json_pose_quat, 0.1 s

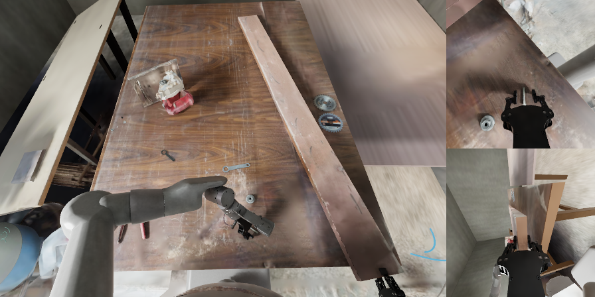R 111 -495 73, 98 6 -20, -20 -2 -98, 28. L 252 -95 21, -29 -49 -82, -86 51 0, 42. Camera 148 0 854, 48 3 -88, 1 -100 -2
{"right": {"position": [0.111, -0.495, 0.073], "rotation": [0.459, -0.567, 0.530, -0.433], "gripper": 0.028}, "left": {"position": [0.252, -0.095, 0.021], "rotation": [0.261, 0.475, -0.827, 0.147], "gripper": 0.042}}

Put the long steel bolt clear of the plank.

{"right": {"gripper": 0.000}, "left": {"position": [0.255, -0.092, 0.036], "rotation": [0.260, 0.475, -0.827, 0.148], "gripper": 0.046}}
